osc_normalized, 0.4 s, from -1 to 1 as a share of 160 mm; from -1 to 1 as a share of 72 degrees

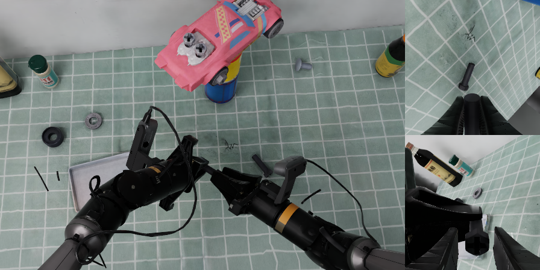R 276 -7 147, 65 71 -26, 34 -58 -74, 27. L 304 34 135, 33 -58 -74, 68 -40 62, 11. Camera 91 49 953, 32 -3 -95, -10 -100 0

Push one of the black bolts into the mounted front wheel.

[0.003, -0.001, 0.005, -0.002, -0.005, 0.001, 0.89, 0.000, 0.000, 0.000, 0.000, 0.000, 0.000, 1.00]
